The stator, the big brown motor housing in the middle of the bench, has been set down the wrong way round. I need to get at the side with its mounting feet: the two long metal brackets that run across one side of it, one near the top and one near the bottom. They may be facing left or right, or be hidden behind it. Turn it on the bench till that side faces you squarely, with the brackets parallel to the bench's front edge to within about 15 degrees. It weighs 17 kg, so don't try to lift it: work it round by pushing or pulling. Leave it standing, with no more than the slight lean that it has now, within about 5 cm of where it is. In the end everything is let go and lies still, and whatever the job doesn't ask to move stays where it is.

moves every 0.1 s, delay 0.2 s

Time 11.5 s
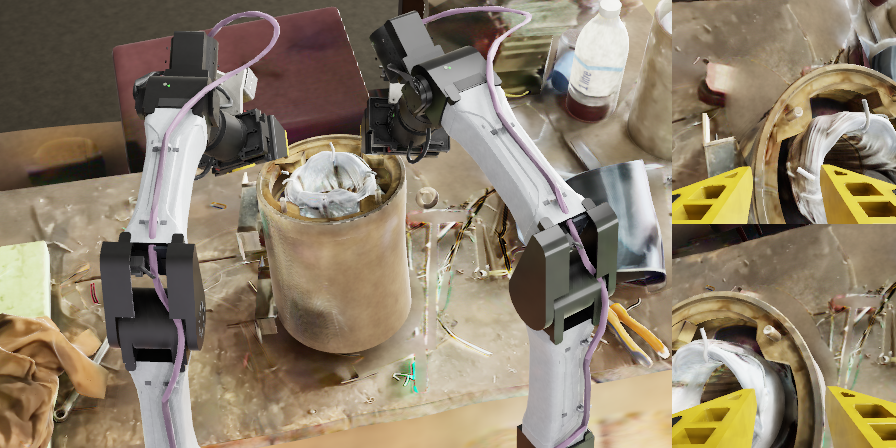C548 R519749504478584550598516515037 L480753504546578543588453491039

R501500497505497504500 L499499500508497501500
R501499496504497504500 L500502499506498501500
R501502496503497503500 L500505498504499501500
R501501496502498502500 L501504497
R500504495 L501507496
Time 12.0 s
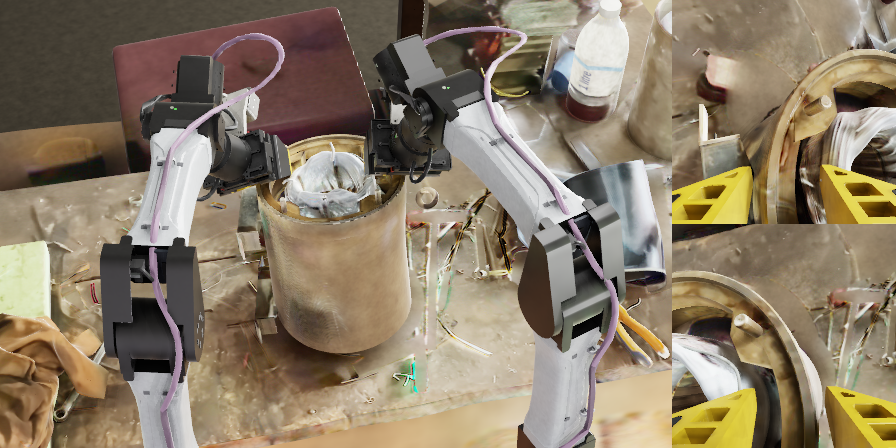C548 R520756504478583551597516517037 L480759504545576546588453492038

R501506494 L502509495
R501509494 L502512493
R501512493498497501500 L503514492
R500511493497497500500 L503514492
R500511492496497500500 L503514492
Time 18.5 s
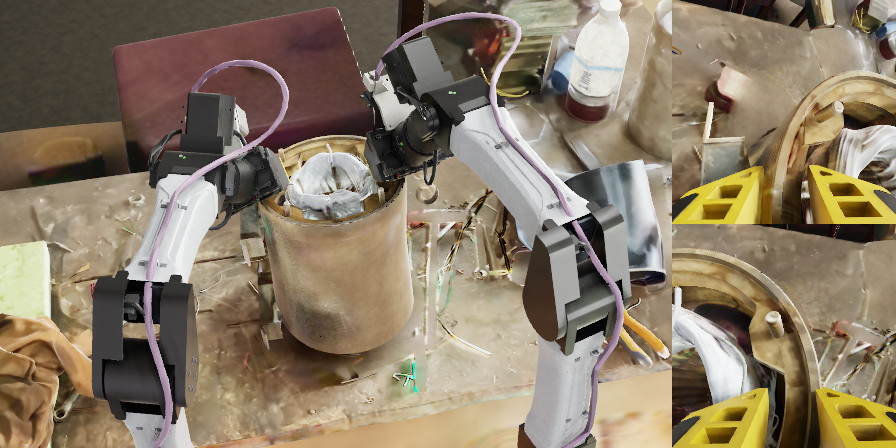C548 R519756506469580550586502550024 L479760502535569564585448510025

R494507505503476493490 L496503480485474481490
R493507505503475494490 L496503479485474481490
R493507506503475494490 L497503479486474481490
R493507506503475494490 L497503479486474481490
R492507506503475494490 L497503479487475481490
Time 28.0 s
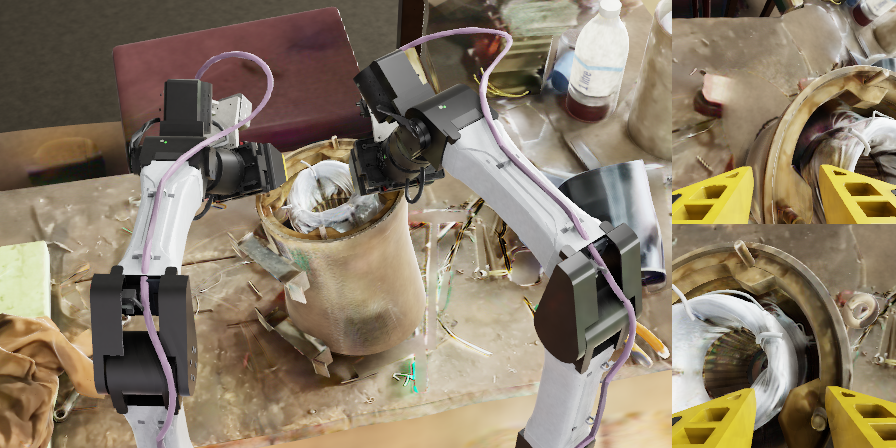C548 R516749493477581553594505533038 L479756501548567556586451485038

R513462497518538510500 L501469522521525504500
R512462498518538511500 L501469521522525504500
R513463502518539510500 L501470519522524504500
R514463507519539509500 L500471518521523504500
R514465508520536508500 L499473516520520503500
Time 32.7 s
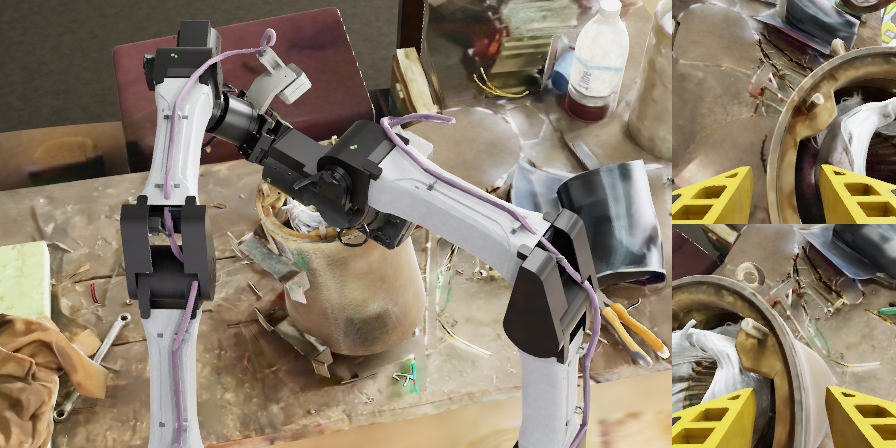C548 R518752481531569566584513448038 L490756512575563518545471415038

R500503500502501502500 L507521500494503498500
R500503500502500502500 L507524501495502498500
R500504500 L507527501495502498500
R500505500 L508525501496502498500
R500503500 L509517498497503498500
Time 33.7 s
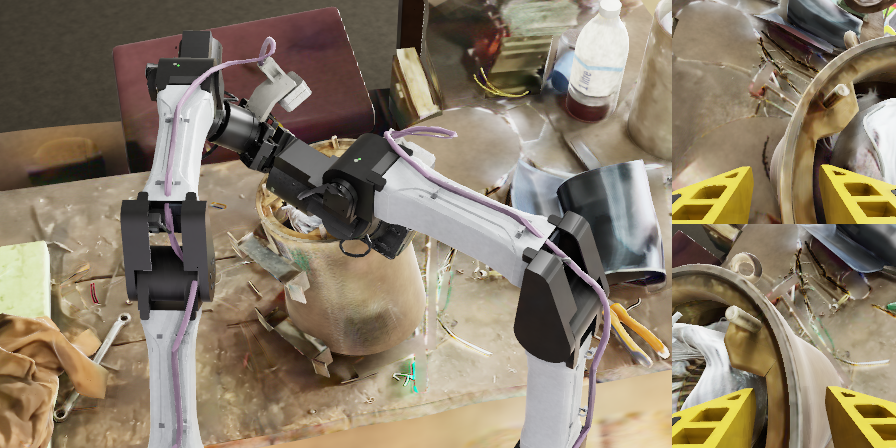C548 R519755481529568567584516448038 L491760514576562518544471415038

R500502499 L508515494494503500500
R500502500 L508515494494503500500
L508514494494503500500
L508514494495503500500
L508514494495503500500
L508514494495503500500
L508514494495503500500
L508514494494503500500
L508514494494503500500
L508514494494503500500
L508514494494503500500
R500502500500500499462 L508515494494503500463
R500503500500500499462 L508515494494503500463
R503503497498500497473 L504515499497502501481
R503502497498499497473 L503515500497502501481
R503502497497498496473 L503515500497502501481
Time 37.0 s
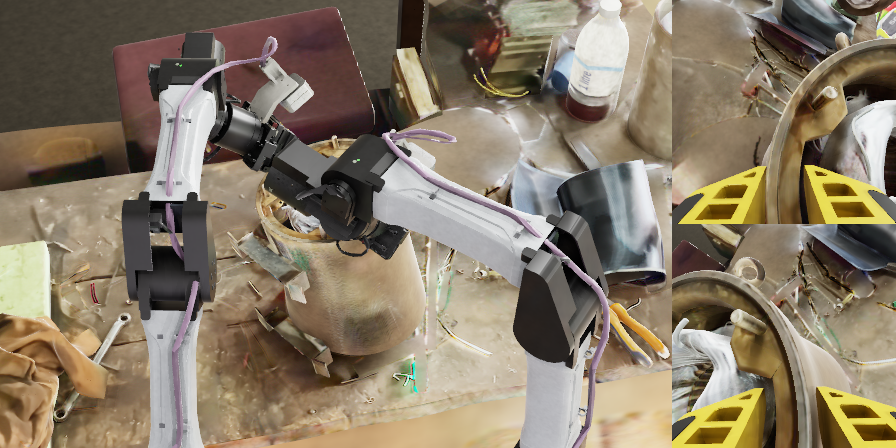C548 R518755481529567568582520446027 L492760512577561516544466417020

R496502501488478478490 L491502495472483492490
R496503501488475476490 L490502494469479491490
R497503502488472475490 L488502493466475490490
R497503502489472477490 L487502492467474490490
R498503503491473479490 L487502490468474490490
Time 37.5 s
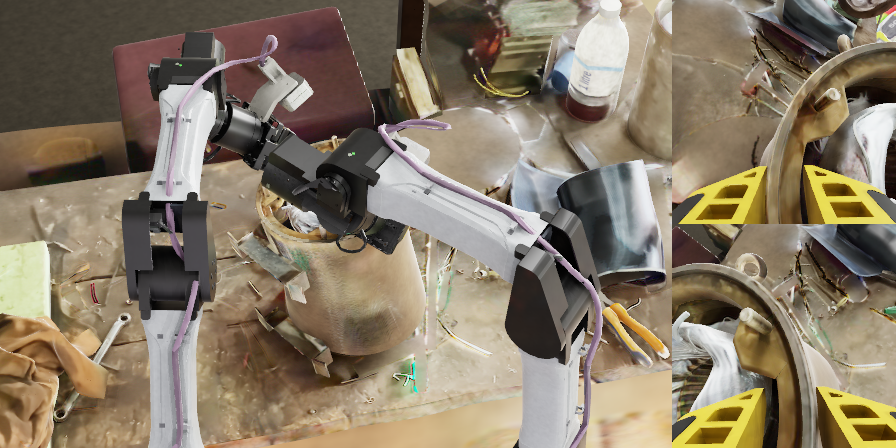C548 R518754482530568567586511450027 L492760512577561516545464418020

R498504503492474481490 L486502489469474490490
R497504503493474482490 L486502488470474490490
R497504502493475483490 L485502487470475490490
R497505502493475484490 L485502487471475491490
R497505502493475484490 L485502486471476491490
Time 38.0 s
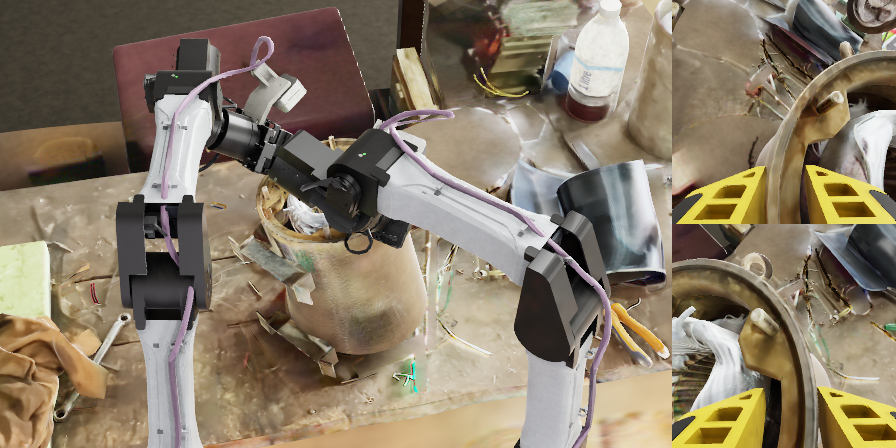C548 R519754483526568569591506459027 L491759512577559523552461424021

R496505502493476485490 L485502485472476491490
R496505501493476485490 L485502485472476491490
R496506501493476485490 L485503484472476491490
R496506501493476486490 L484502484473476491490
R496506500493476486490 L484502483473476491490
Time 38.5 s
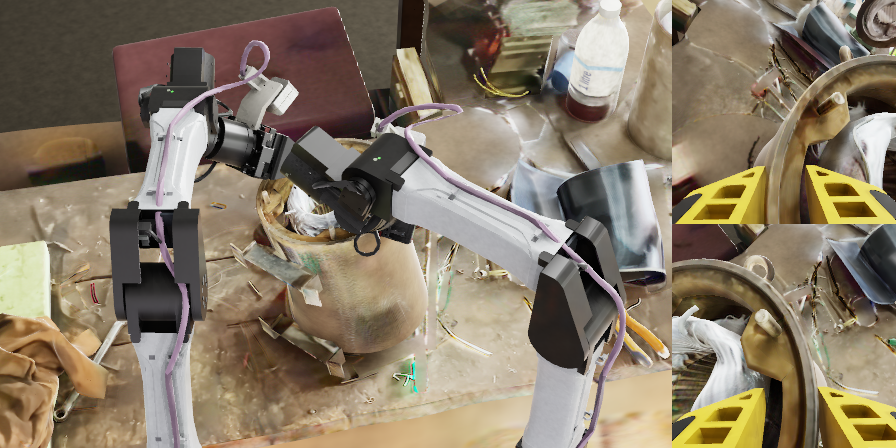C548 R519754485521567571595503469027 L489759511576558529558459430022

R495506500493477487490 L484503483473476491490
R495507500493476487490 L485503482474477491490
R495507499493476488490 L484502482474477491490
R494507499493476488490 L484503481474477491490
R493508498493477489490 L484503481475477491490
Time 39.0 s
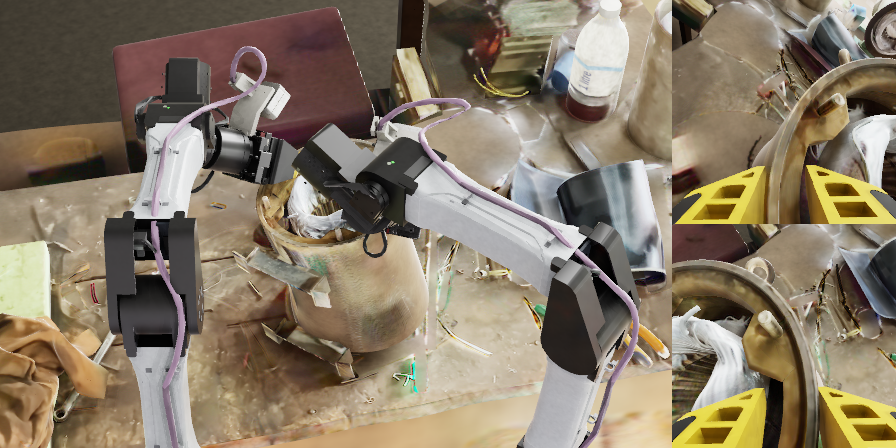C548 R520753486516566574598501478027 L488759510574556536564457436022

R493508498493476489490 L484503480475477491490
R493508498493476489490 L484503480474477491490
R493508498493476490490 L484503479474477491490
R493508498493477490490 L484503479475477491490
R493508498493477490490 L484503479476477491490
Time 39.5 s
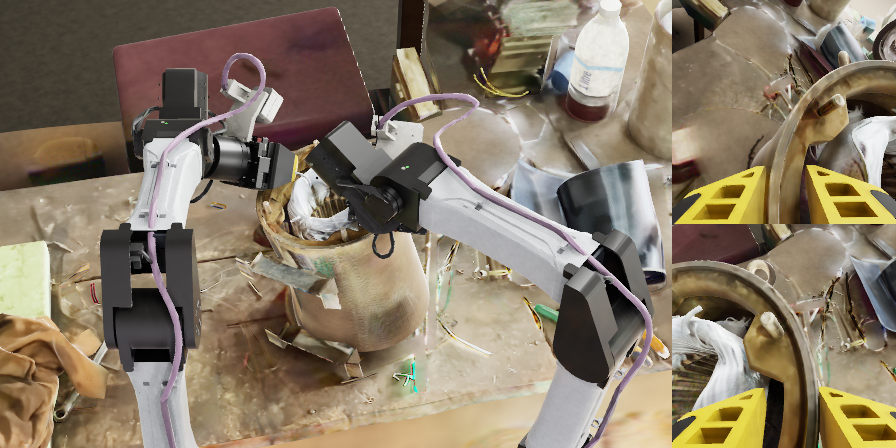C548 R520753487511565575599499487027 L486759508572556542569456442022

R493508498493477491490 L483503479476477490490
R493508498493477491490 L484503479476477490490
R493508498494477492490 L484503478476477490490
R493509498494477492490 L484503477477477490490
R492509498494477492490 L484503477477477490490
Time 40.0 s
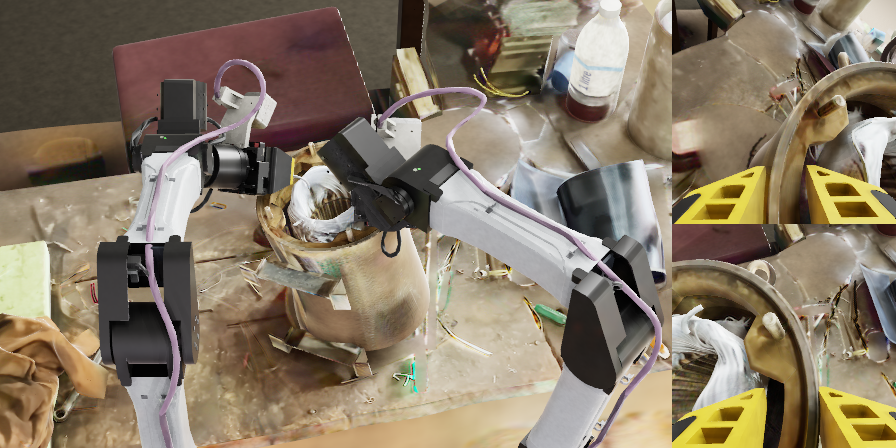C548 R521753488505565576600496496026 L485759506568555548573455449023

R492509498494477492490 L484503477477477490490
R492509498494478493490 L485503477478478490490
R492509498494477493490 L485503477478477489490
R492509497494478493490 L485503477478478489490
R492509497494479493490 L486503477478479489490
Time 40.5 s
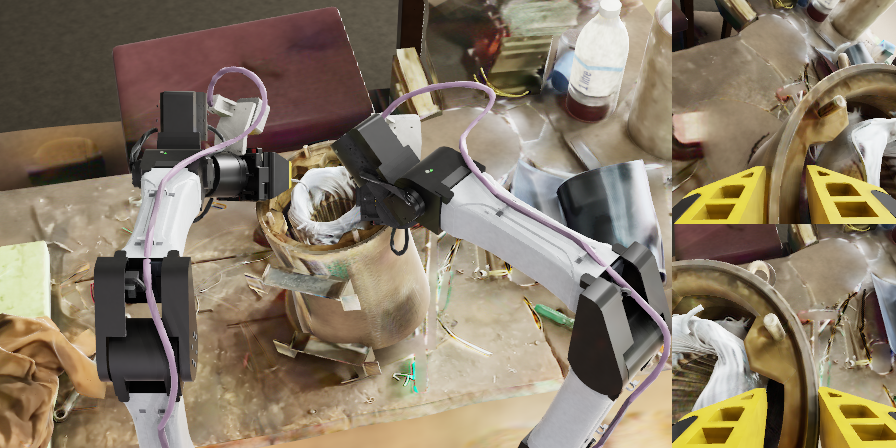C548 R521753490499565576600495505026 L484759504564555554577454456023

R491509496494481494490 L487503479479481489490
R492509495494483495490 L487503481479483489490
R492509495495484495490 L488503482480484489490
R491510494495485496490 L488503482480485490490
R491510494494485496490 L488503483480485490490
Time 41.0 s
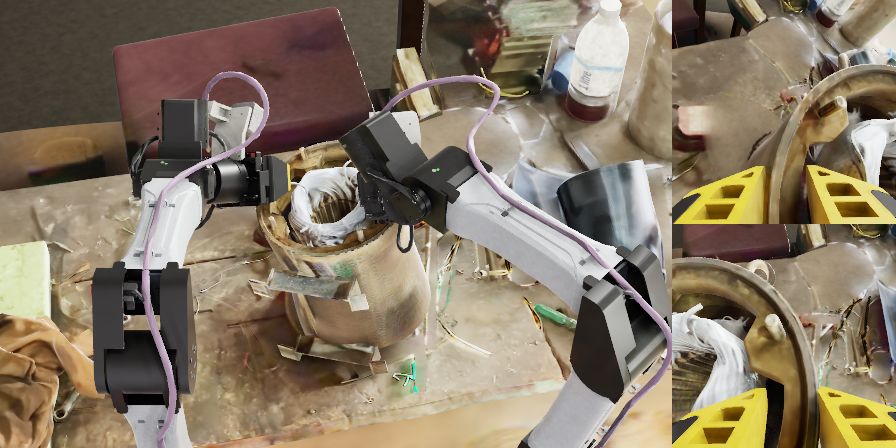C548 R521753491496565576599492512025 L483759503561555557579453462023

R491510494494485496490 L490503482480486490490
R492509494494485496490 L490503482480486490490
R492509494494485496490 L490503482480486490490
R491510494494485496490 L490503482480486490490
R491510494494485496490 L490503482480486490490
R491509494494485496490 L490503482480486490490
R492510494494485496490 L490503482480486490490
R492510494494485496490 L491503482480486490490
R491510494494485496490 L490503482480486490490
R500500500500500500490 L500500500500500500490
hold
L498500500
L498500500
L498500500
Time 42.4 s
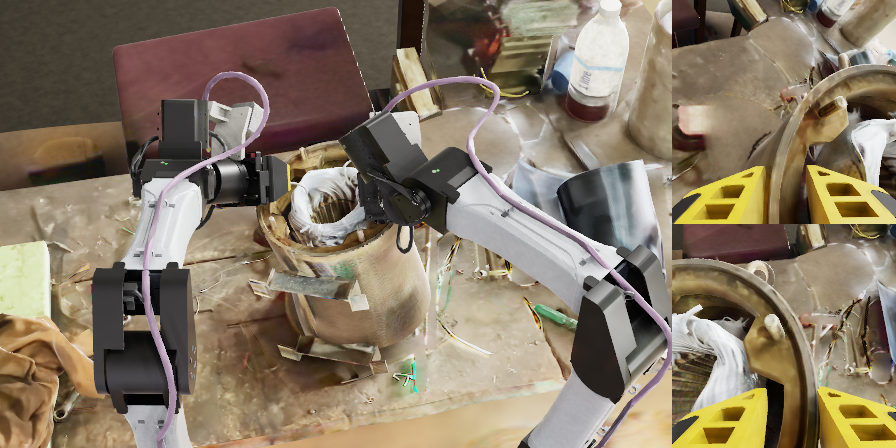C548 R521753491496565576599493511025 L483759503561555557579453462023

L498500500
R498501499497501508490 L497501499499502505490
R497502498494504515490 L496501498499506511490
R496502498494501513490 L495502497495502506490
R495502497493498510490 L494503496490496499490
R494503497493492503490 L493503495487491493490
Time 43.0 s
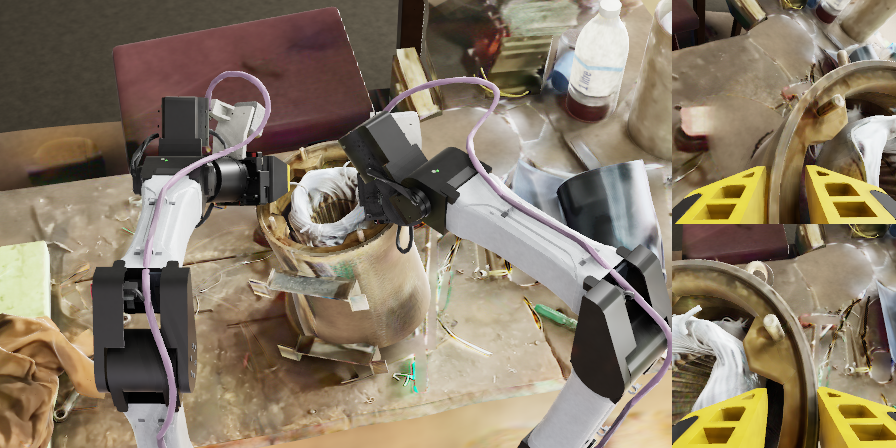C548 R521753491496564576599494510025 L483759503560557556580456459022

R493503497494488497490 L491503493484487489490
R493503498494484493490 L492504492481484487490
R493503499494480490490 L492504490479480484490
R493503500495479491490 L492504488479479484490
R493503500496479492490 L491504487481478485490
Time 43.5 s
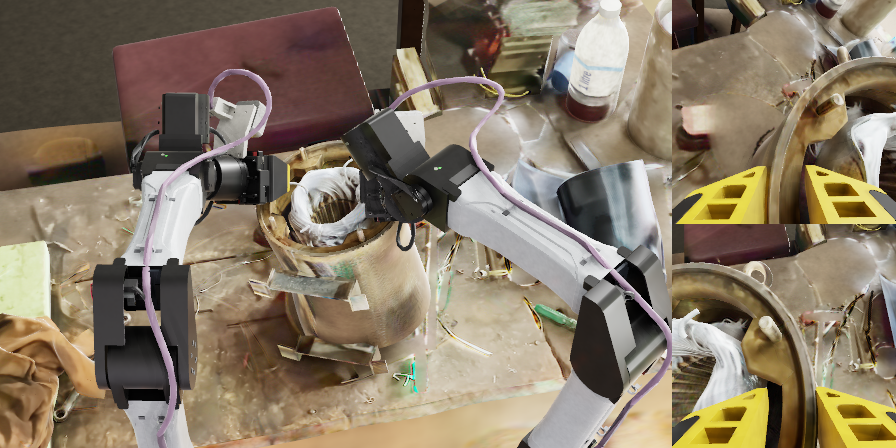C548 R521753491495566575599496510024 L483759503560558555580456459021

R493503500497480494490 L491504487482479486490
R492503500497480494490 L491504487483479487490
R492503500497480495490 L491504487483479488490
R492503500498481496490 L491504487483480488490
R492503500498481496490 L491504487484480489490
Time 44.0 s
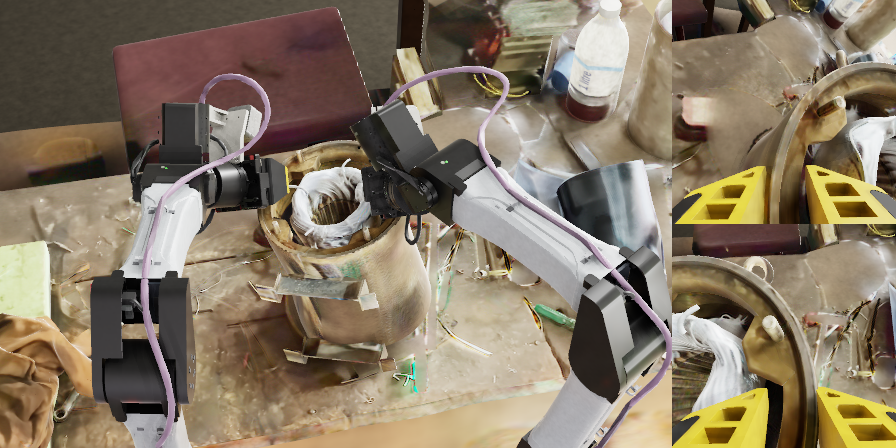C548 R521753492490568573598493520024 L482759501557556559581451468022

R492503500498481497490 L491504487485480489490
R492503500498481497490 L491504486485480490490
R500500500500500500490 L500500500500500500490
R500500500 L500500500500500500490
hold
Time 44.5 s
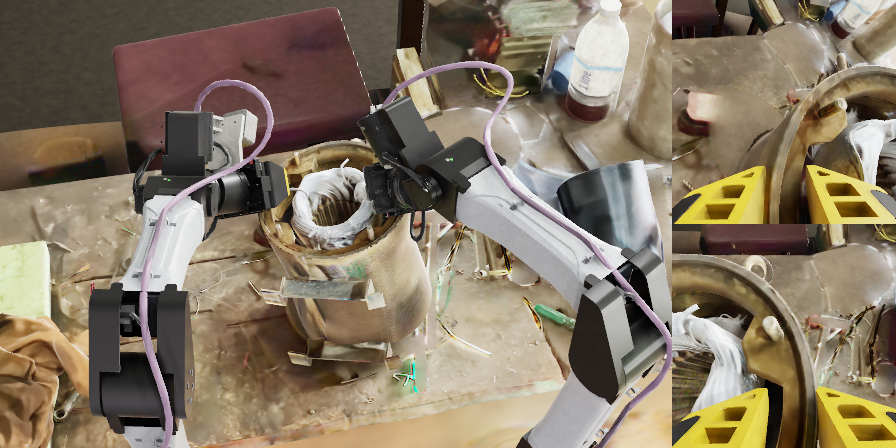C548 R521753493487568572596492525024 L482759500554556563583450475023

hold
hold
R498501499498503508490 L499501500501503507490
R497501498496505516490 L498502500502505514490
R496502497497502514490 L497502499498501509490
R495502497497498509490 L496503498493496501490
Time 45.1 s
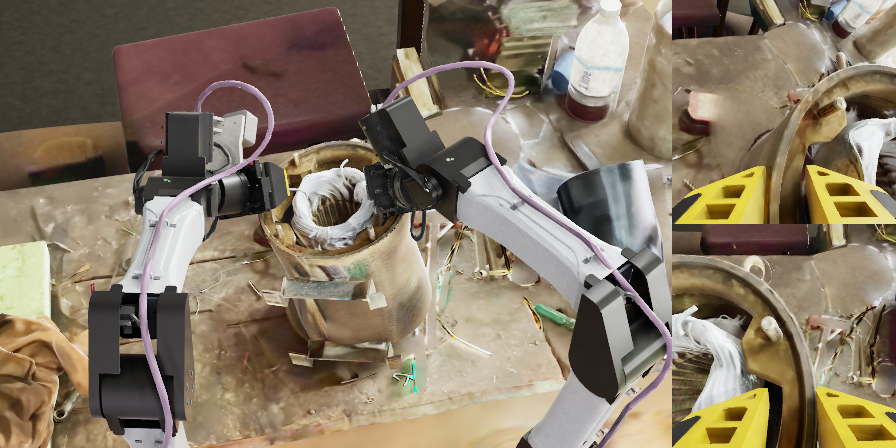C548 R521752493487568572597494524023 L482759499553556563583452473022

R494502497497492502490 L495504496490491493490
R494503497498487496490 L494504495487488489490
R494503497498484493490 L494504494485485486490
R494503498499481490490 L494504492483482483490
R493503499499479490490 L495504491484481483490
R493503500499479491490 L495504489484480484490
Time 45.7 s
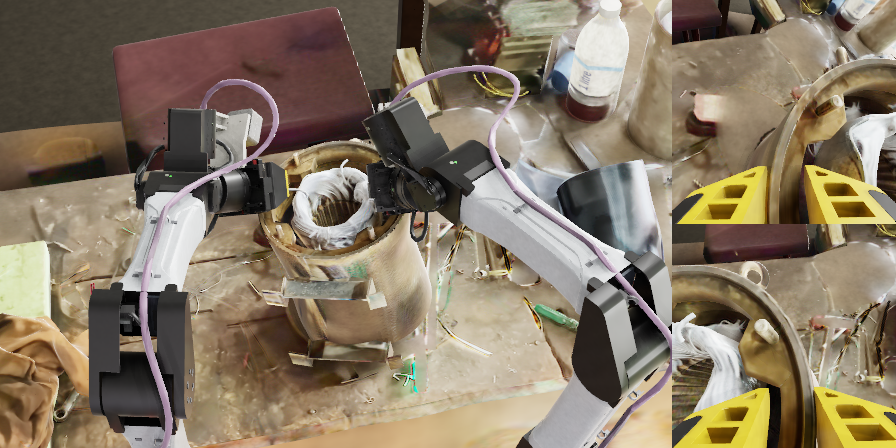C548 R521752493485567573598498521023 L482758499552558563585455471021

R493503500499479491490 L495504489485481486490
R493503500499480492490 L493505489486481487490
R493503500499481493490 L493505489487481489490
R493503500499481494490 L493505489488482489490
R493503500499481494490 L494505489488482490490
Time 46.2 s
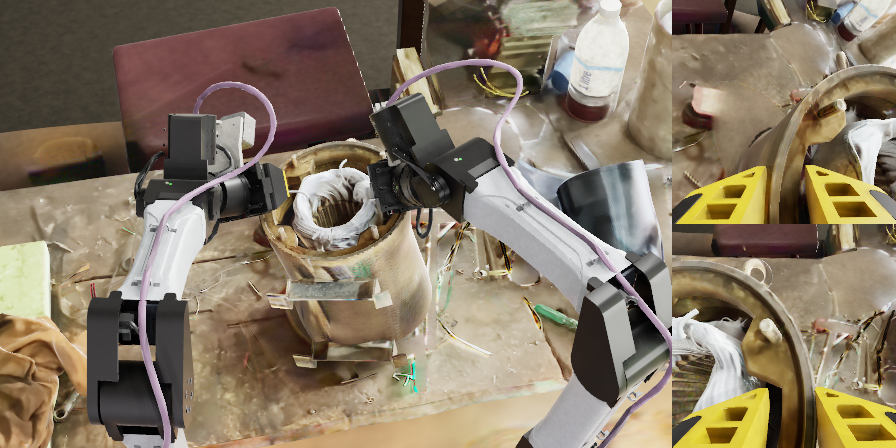C548 R521752494481567571595495530023 L481758498550557565584449480022

R493503500499482495490 L494505489488482490490
R493503500500482495490 L494505489488483491490
R493503500500482495490 L494505489489483491490
R493503500500482496490 L494505488489483491490
R493503500500483496490 L494505488490483491490
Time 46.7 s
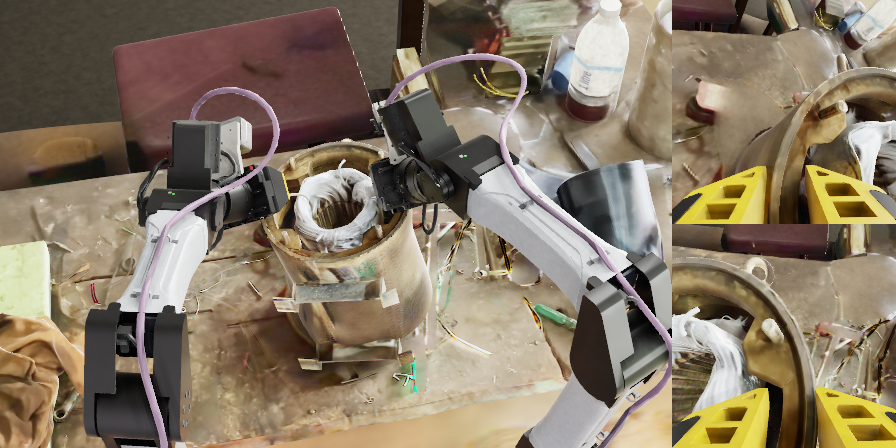C548 R521752495477568570593494537024 L481758496547557568584448486022

R492503501500482496490 L494505488490482491490
R492504501500482496490 L494505488490483491490
R492503501500483496490 L494505488490483491490
R492503501500483496490 L494505488490483491490
R492503501500483497490 L494505488490483491490
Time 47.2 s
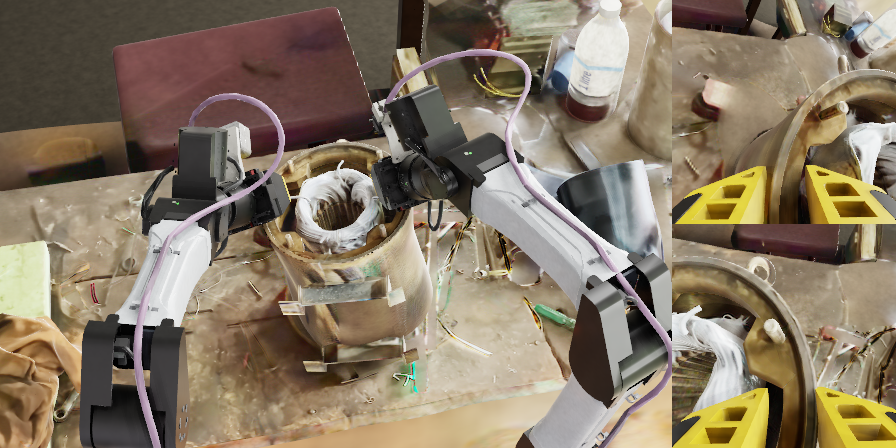C548 R521752496472568568590493544024 L481758495542557571585447492022

R492504502500482497490 L494505487490483491490
R491503502500483497490 L495505487490483491490
R491504502500483497490 L495505487491483491490
R491504502500483497490 L495505488491484491490
R491504503500483497490 L495505487492484491490
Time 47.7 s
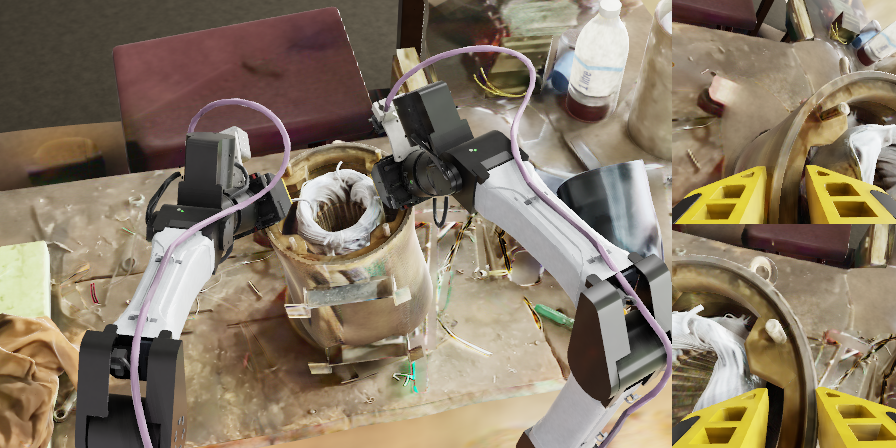C548 R521752496468568565587493550024 L481758493537557573585447499022

R491504503500484497490 L495505488492484491490
R491504503500484497490 L495505487492484491490
R491504503501483497490 L495505487492484491490
R490504503501483498490 L495505487492484491490
R490504504501483498490 L496505487492484491490
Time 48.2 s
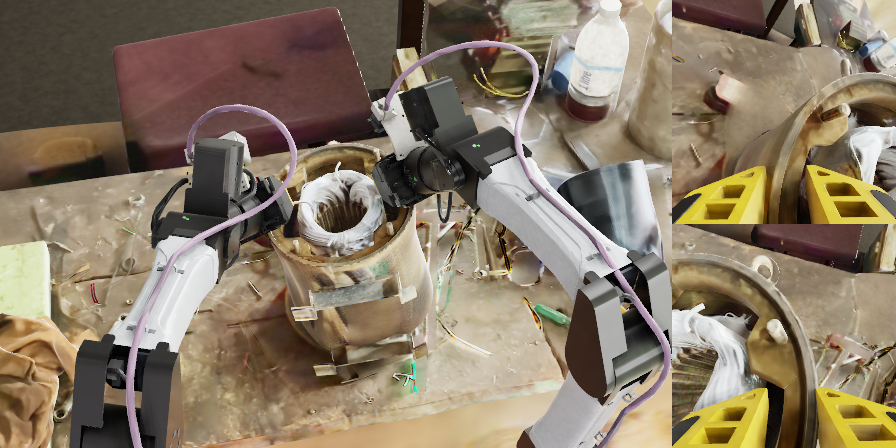C548 R520752497464569563583493555024 L481758492532557576584447504022

R490504504501484498490 L496505487492484491490
R490504504501484498490 L496505487493485491490
R490504504501484498490 L496505487493485491490
R489504505501483498490 L496505487493485491490
R489504505501483498490 L496505486493485491490
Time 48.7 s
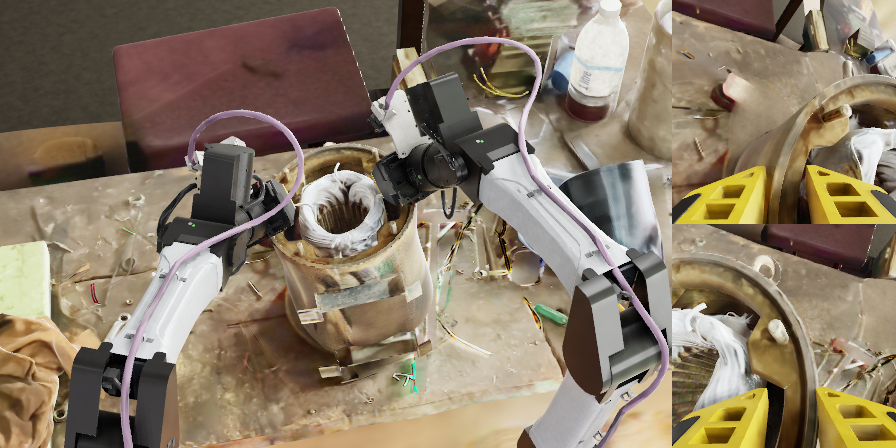C548 R520752498460569560579493561025 L481758490526557578584447511023

R489504505501484499490 L496505486493485491490
R489504505501484499490 L497505486493485491490
R489504505502484499490 L497505486494485491490
R488504505502484499490 L497505486494485491490
R488504505502484499490 L497505487494486491490
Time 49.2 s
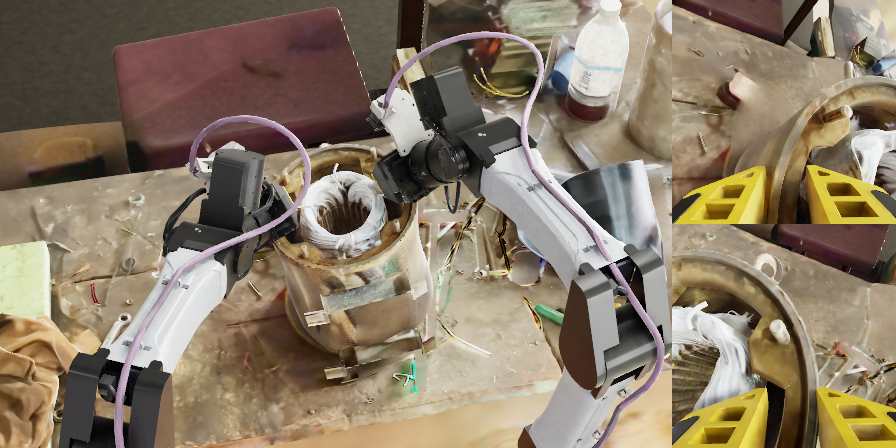C548 R520752498456570557575493566025 L481758489521557579583446517023

R488504506502484499490 L497505487494486490490
R489504507498490505490 L498505489495491497490
R490504508494496510490 L498505492496496505490
R490504507495497510490 L498505493496497504490
R490504507496497508490 L498505493496498504490
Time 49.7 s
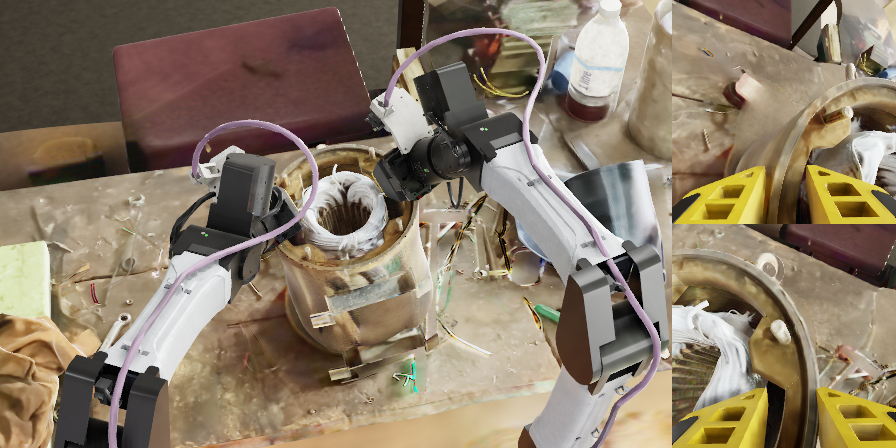C548 R519752499453570554571494570025 L481758488516557580582447522023

R490504507497496506490 L498505493496498503490
R490504507498496505490 L498505493495498502490
R490504507498496505490 L498506493495498502490
R490504507498496505490 L498505493495499502490
R490504507498496505490 L498505493495499502490
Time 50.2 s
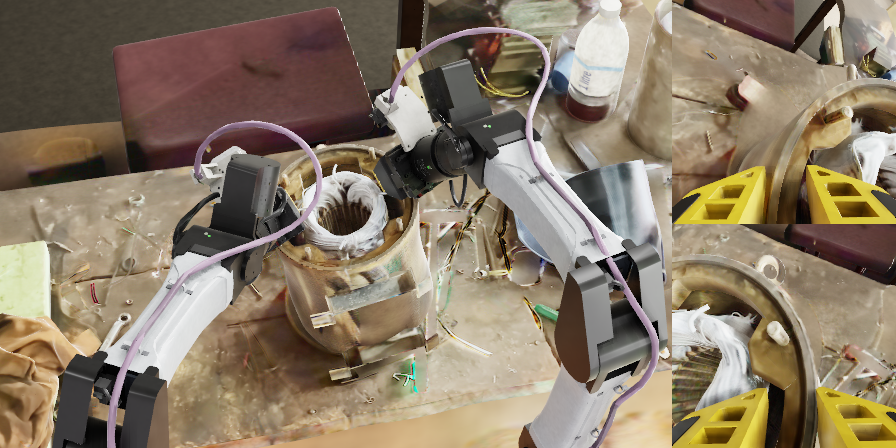C548 R519752499451570552572498570024 L481758487514557581583448522023

R490504507498496504490 L498505493495499502490
R490504507499496504490 L498506493495499502490
R490504507499496504490 L498506493495499502490
R490504507499496504490 L498505493495499502490
R490504507499496504490 L498505493495499502490
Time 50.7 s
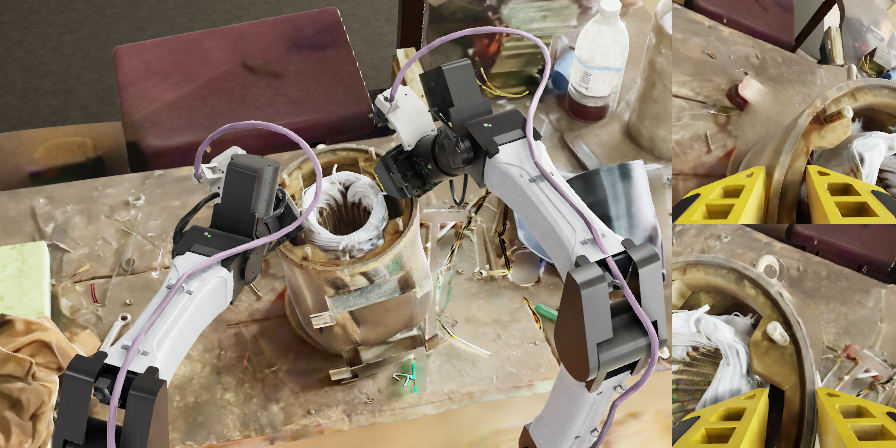C548 R519752499451570552572499570024 L481758487514557581583448522023

R490504507499496504490 L498506493495499502490
R492504506495503509490 L499505494496504508490
R494504504492509513490 L499505496497509515490
R496504503489514517490 L500505498498514521490
R497504501487517519490 L500505500498518525490
R499504499485519520490 L500506502498519526490
R500505496483521521490 L500506504499520527481
R500505495480524523490 L499506506500521527482
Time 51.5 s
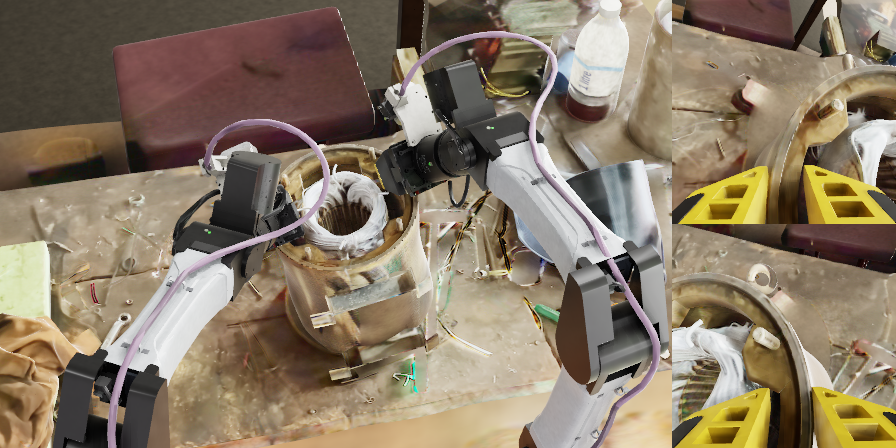C548 R520752499450568554579510561022 L481758487514559580591461512020

R500505495477529526490 L498507507501521527483
R500505494475533528490 L498508508501522526484
R500506493474535528490 L498508509501523525485
R500506493478531523490 L497508511501521521485
R500507492481527518490 L497508512502520519490
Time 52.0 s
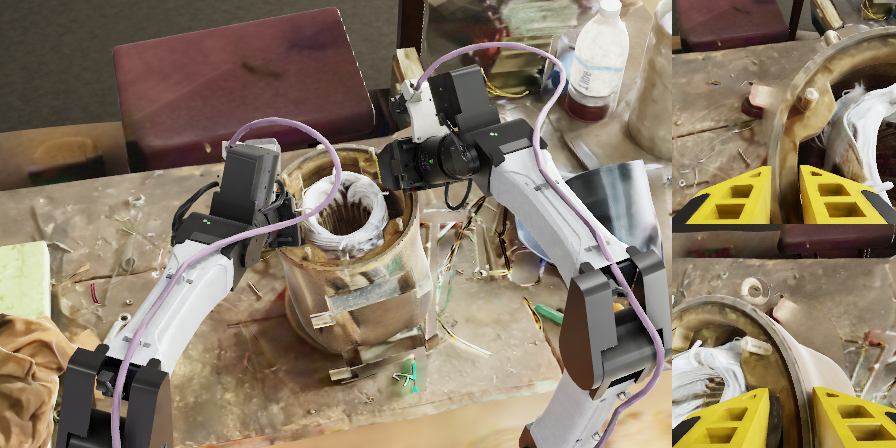C548 R520751499449564557585527546024 L482758487517562577598483492016

R500508492484522514490 L496508514503518516490
R500508491486519511490 L496508515503517515490
R500509490487518509490 L496508517503516514490
R499509490490514506478 L495507518504515514490
R494515489490509504494 L495506519505514513490
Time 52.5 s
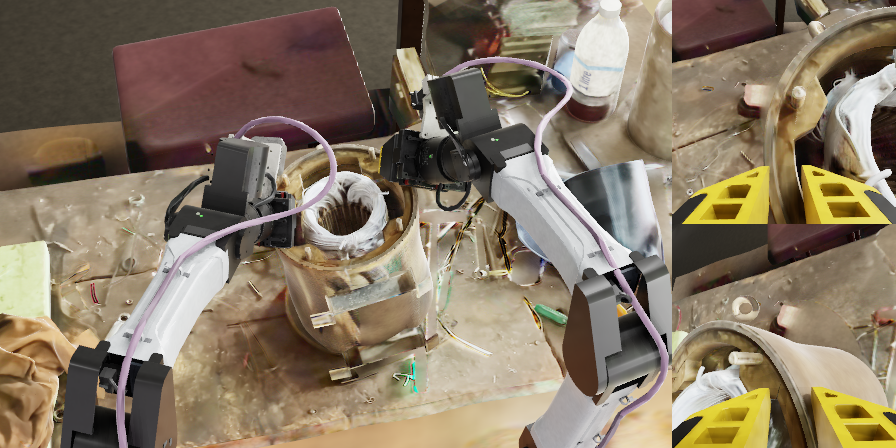C548 R521750500454563563588543523014 L482758487523564574597488480018

R492517488491506503500 L494505521506514512490
R492517488491505503500 L494505522506514512490
R491517487491504502500 L494505524507514512490
R491517487491503502500 L494505525507513512490
R491517486491502501500 L494505526508512512490
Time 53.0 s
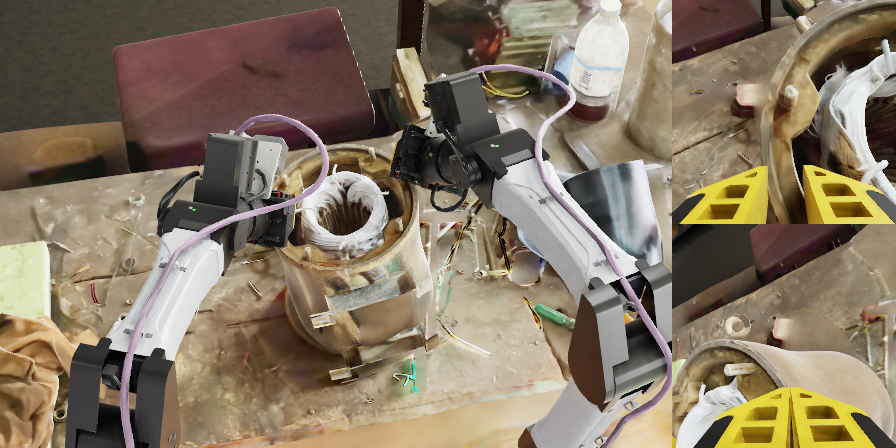C548 R523749500461562568588546509000 L482758487529565570595488472020

R490517486494495496500 L493505526506506506490
R490517486497489490500 L492505526504500499490
R490517486497489490500 L492505526505500500490
R490517486495491493500 L492505526505499501490
R490517486494493496500 L493505526506500503490
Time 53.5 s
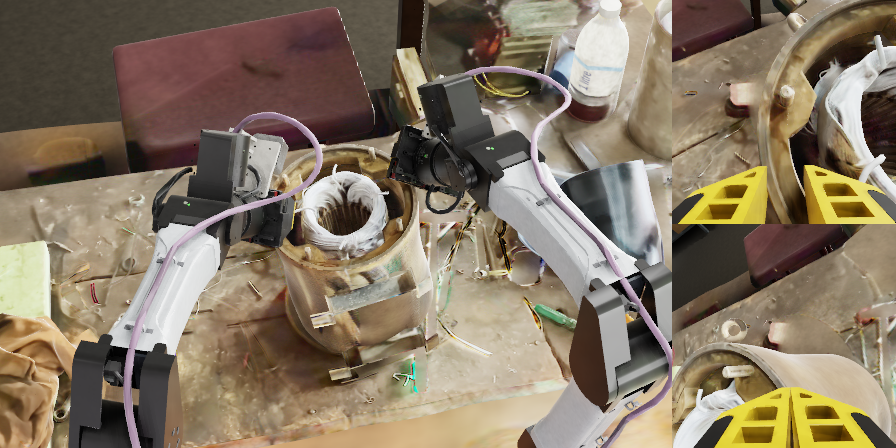C548 R523749500464561570590543508000 L482758487534565568593485467020

R490517486493494498500 L493505526506499504490
R490517486492494499500 L493505526506499504490
R490517486492494499500 L493505526506499504490
R490516487492494500500 L493505526506499504490
R490516487492495500500 L493505526506499504490
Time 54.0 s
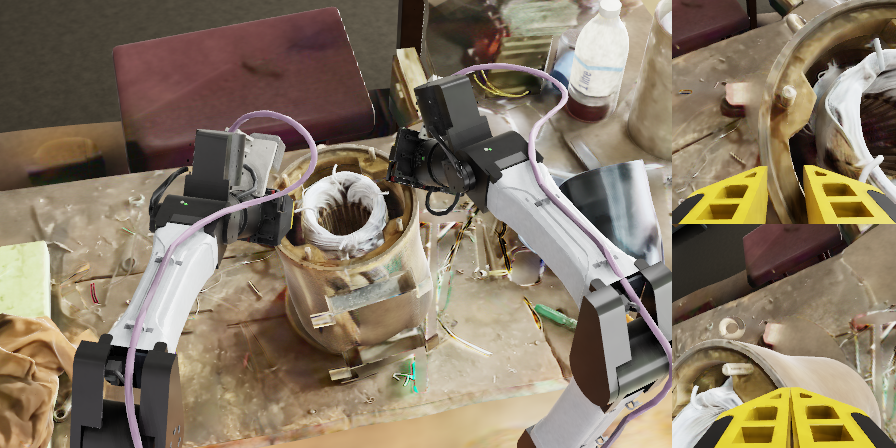C548 R523749500465561571592538511000 L482757487535565567593483467020

R490516487492495500500 L493505526506499504490
R490516487492495500500 L493505526506499504490
R490515488492495500500 L493505526506499504490
R490516488492495500500 L493505526506499504490
R490515487492495500500 L493505526506499504490
R491515487492495500500 L493505526506499504490
R490515487492495500500 L493505526506499504490
R490515488492495500500 L493505526506499504490
R500500500500500500500 L500500500500500500490
hold
L499503502
R500502499 L498504503
R500502499 L498504503
R498494498499500500538 L498504503500500502519
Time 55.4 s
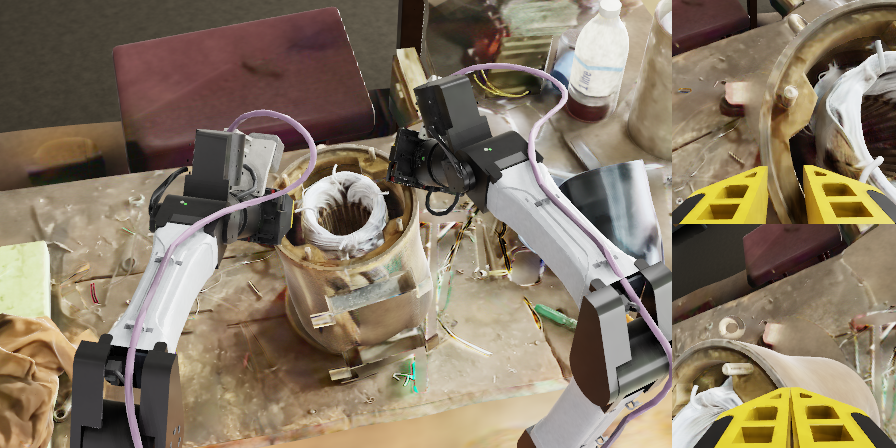C548 R523749500466561571592538512000 L482757487535565567593482469020

R498487497499500500538 L498504503500500502519
R498483499501500500524 L498503503500500502517
R498467503507498499500 L498496505502496499500
R499457506512496498500 L498494504502493497500
R498453509514496499500 L498493504501492496500
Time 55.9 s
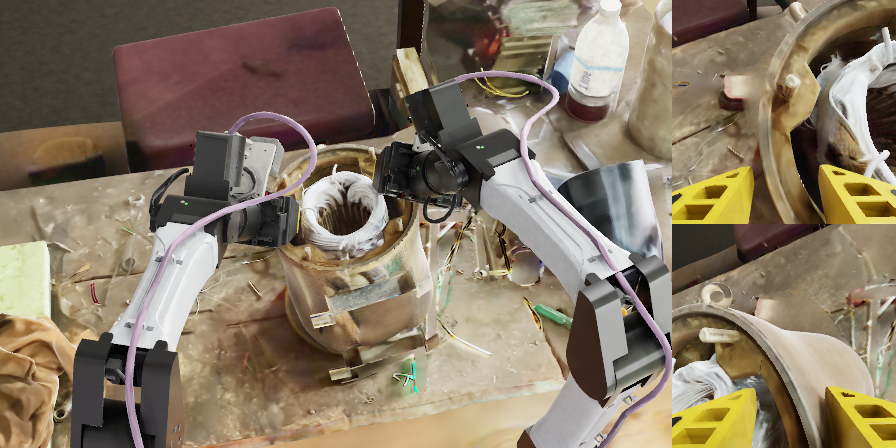C548 R522754495467571562593534511037 L482759486535567565593481469037

R499457509515493497500 L497491503501488494500
R499462508515490494500 L497488503501485492500
R499465507516488492500 L496485502502482490500
R498465508517486491500 L496481502502480489500
R498464508517486491500 L495478501503479488500
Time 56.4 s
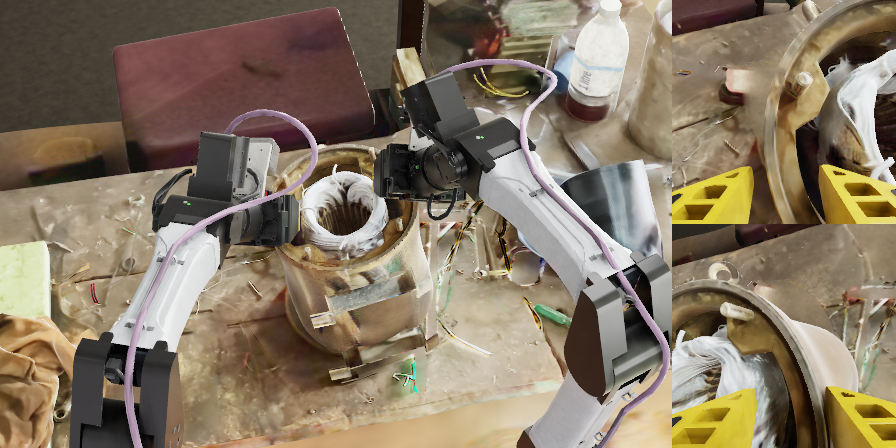C548 R522752492467574559594525522037 L482760486532568566595476479037

R498464508517485490500 L495474502504479487500
R498464510516490495500 L496473503506484490500
R498464512516495499500 L497473505508489492500
R498464514515499503500 L498473506509493495500
R498464515514501505500 L499473507510495496500
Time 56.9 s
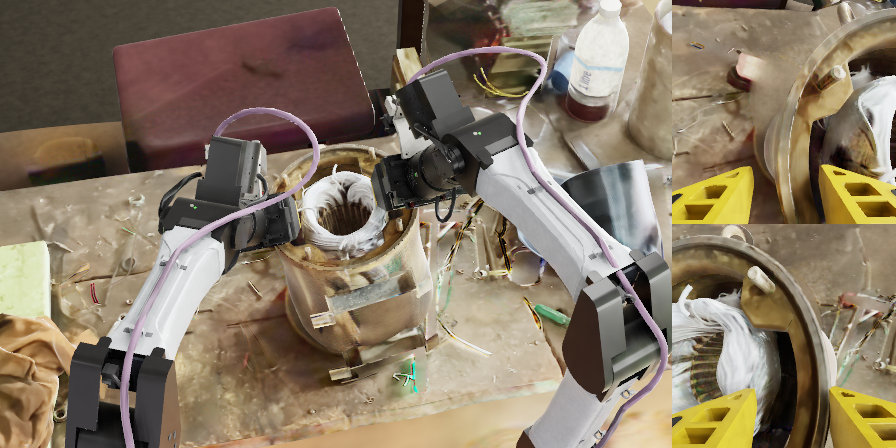C548 R522752490468577554591509541037 L481760485525570567594467500037

R498464515514502506500 L499473507510496497500
R498464515514502506500 L499473507511497497500
R498466514513502506500 L500475507510498497500
R498472512511502505500 L502479507509499498500
R500479509509502504500 L502487506505499498500
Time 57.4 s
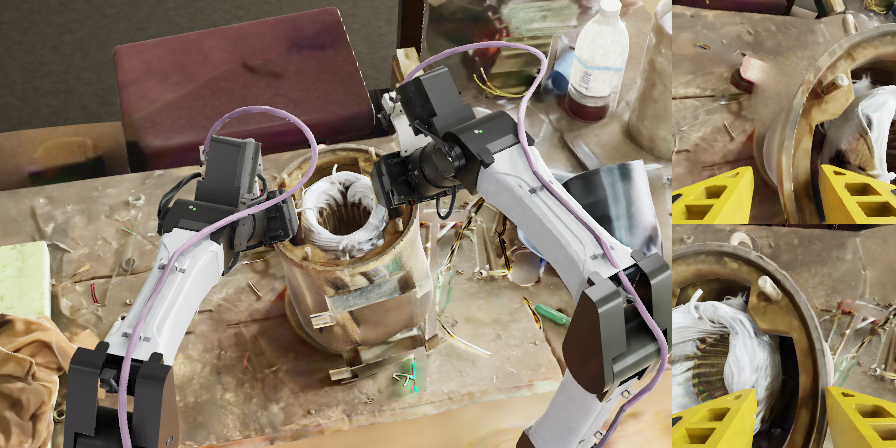C548 R521749491467576556590507544037 L480758485523568570594465503037

R501487507506502503500 L502492505503500499500
R501494504503501501500 L501495503
R500499502 L500499502
hold
R500502501 L500502500
